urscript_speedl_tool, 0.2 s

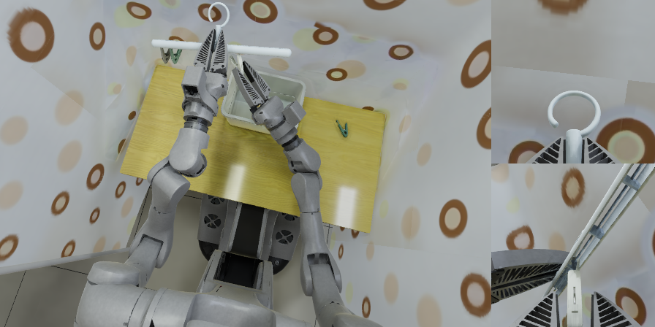R -14 687 429, -58 -45 67, 55 39 74, 29. L -74 620 484, 18 -1 98, 98 -11 -18, 14. Camera 1087, 0 97 23, 100 0 0

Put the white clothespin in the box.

speedl(in_tool([0.003, -0.002, 0.002, -0.01, 0.01, -0.01]), a=5) # right
rq_move(203) # right
speedl(in_tool([0.000, 0.000, 0.000, 0.00, 0.00, 0.00]), a=5) # left
rq_move(255) # left
